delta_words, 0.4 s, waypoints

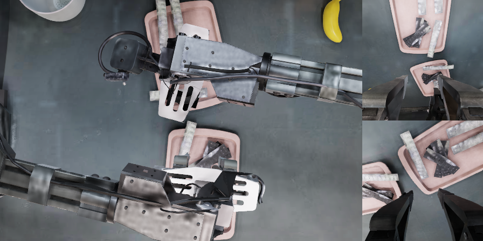R -8 731 104, 0 100 1, 28 -1 96, 35. L 15 673 -35, 2 96 27, -100 -1 10, 46. Camera 854, -3 100 5, 100 3 0

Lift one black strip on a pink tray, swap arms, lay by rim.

R left 18 down 53 away 19 ccw 42 tipright 1 close 1 L near 2 tipaway 0 open 1
